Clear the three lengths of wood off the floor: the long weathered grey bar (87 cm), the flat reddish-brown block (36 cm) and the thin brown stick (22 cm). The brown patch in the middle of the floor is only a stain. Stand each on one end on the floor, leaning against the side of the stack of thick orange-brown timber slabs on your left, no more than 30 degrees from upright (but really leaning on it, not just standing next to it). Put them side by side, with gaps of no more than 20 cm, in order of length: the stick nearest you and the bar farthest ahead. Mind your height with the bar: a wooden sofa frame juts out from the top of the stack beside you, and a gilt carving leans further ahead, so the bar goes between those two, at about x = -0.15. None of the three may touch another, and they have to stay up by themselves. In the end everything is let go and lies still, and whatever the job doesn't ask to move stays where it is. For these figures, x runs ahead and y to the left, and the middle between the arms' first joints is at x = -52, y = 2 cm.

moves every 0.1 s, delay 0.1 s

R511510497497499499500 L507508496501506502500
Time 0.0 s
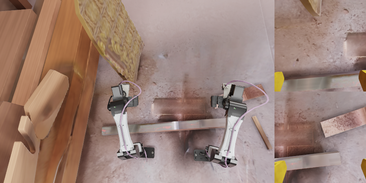C566 R572776345506588548600497495095 L437778356498587549600506495094

R522520493495498499500 L515516492501512504500
R523522493494497499500 L516516491502514504500
R525523492494494498468 L518512491505516505500
R525522492494492498468 L518512493507518506500
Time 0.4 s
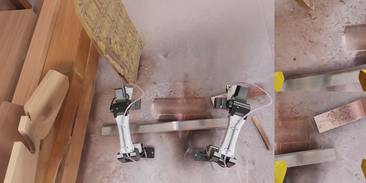C566 R579781342507590543600495493087 L441784353500588547599508485094

R522520492495492499483 L518511494506517505500
R524522491494492499500 L519512495506518505500
R524522491493491499500 L520513495507519505500
R522520491494492499500 L519513495506517504500
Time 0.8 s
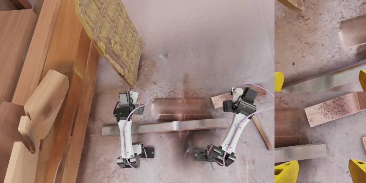C566 R588788339508593536600493496063 L446790349504587549594513470094

R523522490493491499500 L519513494507518503500
R525524488493491498500 L520514495508519503500
R522521489494492499500 L519513495507517503500
R524523488494492498500 L522513494507519502500
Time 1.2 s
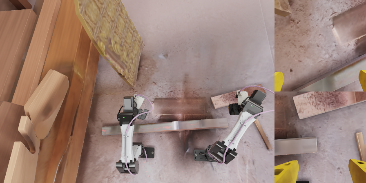C566 R597796335507595529600492502063 L452798345509586551586519453094

R526524488493492498500 L522513494508519502500
R524522488494493498500 L520513494507517502500
R526525488493493498500 L521514493508518501500
R527527486493493497500 L523515494508520501500
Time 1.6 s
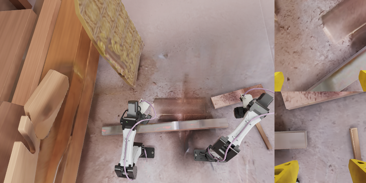C566 R605802331508597524599490507063 L457804342515584553577524440094

R523524487494494498500 L521513494507518501500
R525526487494494498500 L522514494508519501500
R526527487495493498500 L523514494509519500500
R523524488495494498500 L521513493508517500500
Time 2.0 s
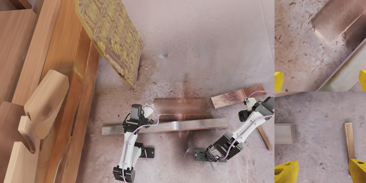C566 R614810327510598520599488511063 L462811339522582553564529429094

R524527487495494498500 L522513493508518499500
R526527487495493497500 L523514493509520499500
R523525487495494498500 L521513493507518499500
R525527485495494498500 L522514491508519499500
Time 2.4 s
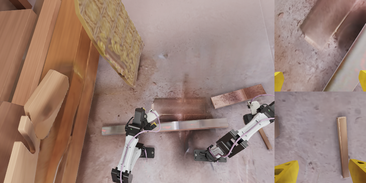C566 R622818323512598516598486515063 L467818335530579553551533421094

R526528485495494498500 L524514491509520498500
R522525486495495499500 L522513491508518498500
R523526485494494499500 L522514491507518498500
R521525486495494499500 L522510492508518497500
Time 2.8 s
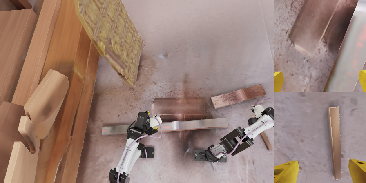C566 R630826319514598512597484519063 L472823331538576552537539416094

R520525485495494499500 L521512491507517497500
R513519488496496500500 L516506494506513497500
R510516490496496500500 L515502496506511497500
R508514491497496500500 L514502496506511497500
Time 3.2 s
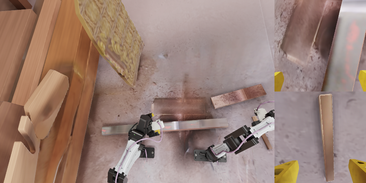C566 R636831316516598510596482522063 L475828329544575550527541413094

R507515490497497501500 L514503495505511497500
R505516490496497502500 L512504495504510497500
R504514491497497502500 L512501496504508497500
R503513492497497502500 L511501496503508497500
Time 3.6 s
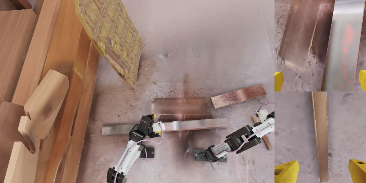C566 R640834314518598509595480524063 L477831328548573548520544413094

R502512492497498502500 L511500496503507497500
R501512492497498503500 L509501496503507497500
R500512492497498503500 L509502495503507497500
R499510493497499503500 L508500496502506497500
